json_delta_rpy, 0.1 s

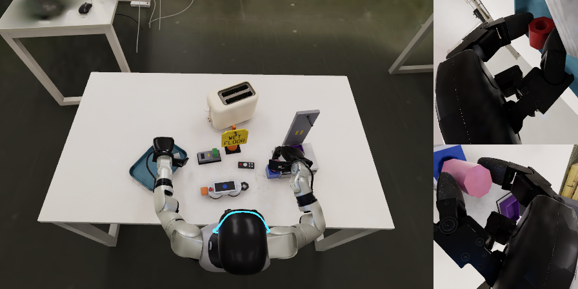R 334 -188 97, -4 35 -94, 99 12 0, 27, tips 5 67 131, 3 103 127, -40 45 61. L 432 285 26, 27 24 -93, -96 15 -24, 23, tips -2 -72 130, -2 -99 133, -41 -42 56. Camera -120 48 1046, 50 1 -87, 1 -100 0

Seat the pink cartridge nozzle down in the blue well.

{"right": {"position": {"x": -2.0, "y": 0.3, "z": -0.6}, "rotation": {"roll": 0.4, "pitch": -0.4, "yaw": 0.1}, "grip": 0.00}, "left": {"grip": 0.00}}
